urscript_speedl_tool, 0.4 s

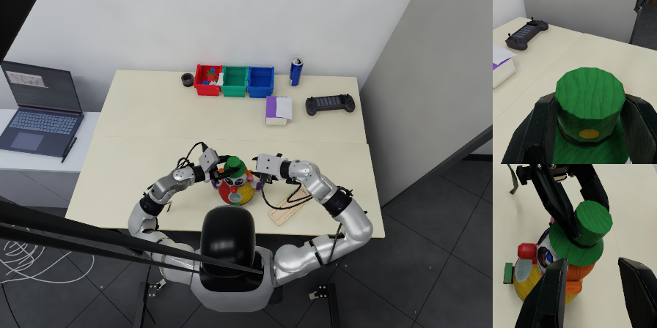R 9 762 394, -79 49 35, 17 -37 91, 35. L -58 801 424, 87 25 42, 43 1 -90, 40. Camera 1058, -2 88 47, 100 2 0

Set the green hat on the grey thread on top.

speedl(in_tool([-0.021, -0.002, 0.007, -0.08, 0.07, -0.25]), a=5) # right
rq_move(148) # right
speedl(in_tool([0.004, 0.000, -0.001, 0.00, 0.02, 0.00]), a=5) # left
rq_move(255) # left
